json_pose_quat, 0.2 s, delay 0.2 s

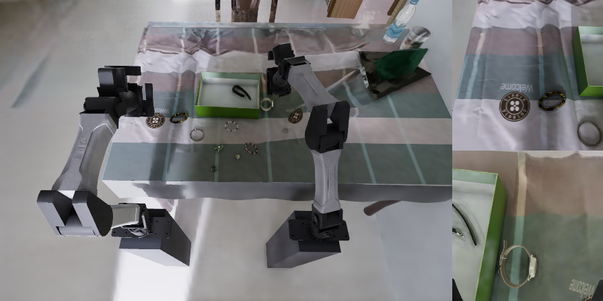R 520 -181 108, 51 4 -86, 6 -100 -1, 39. L 337 302 234, 75 -2 -66, -2 -100 1, 74. Camera -181 8 886, 49 1 -87, 2 -100 0
{"right": {"position": [0.520, -0.181, 0.108], "rotation": [0.012, -0.963, -0.029, -0.267], "gripper": 0.039}, "left": {"position": [0.337, 0.302, 0.234], "rotation": [0.006, 0.912, -0.006, 0.409], "gripper": 0.074}}

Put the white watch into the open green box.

{"right": {"position": [0.515, -0.185, 0.090], "rotation": [0.004, -0.969, -0.015, -0.247], "gripper": 0.038}, "left": {"rotation": [0.006, 0.913, -0.006, 0.409]}}
